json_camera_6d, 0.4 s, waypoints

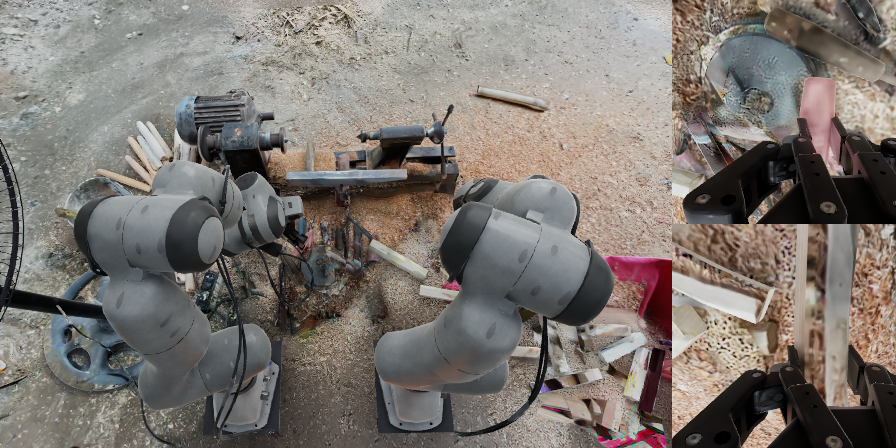R 457 21 1163, 2 29 96, -99 -14 7, 38. L -117 66 1223, 31 50 81, -79 -33 51, 20. Camera 1245, -1 -38 -92
{"right": {"position": [0.457, 0.021, 1.163], "rotation": [-0.157, 0.945, -0.286, -0.987, -0.143, 0.069], "gripper": 0.038}, "left": {"position": [-0.117, 0.066, 1.223], "rotation": [-0.526, 0.797, -0.298, -0.794, -0.333, 0.508], "gripper": 0.020}}

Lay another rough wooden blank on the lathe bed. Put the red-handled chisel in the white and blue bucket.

{"right": {"position": [0.396, -0.048, 1.049], "rotation": [-0.130, 0.934, -0.332, -0.991, -0.132, 0.019], "gripper": 0.000}, "left": {"position": [-0.219, 0.047, 1.146], "rotation": [-0.451, 0.800, -0.396, -0.859, -0.269, 0.436], "gripper": 0.000}}
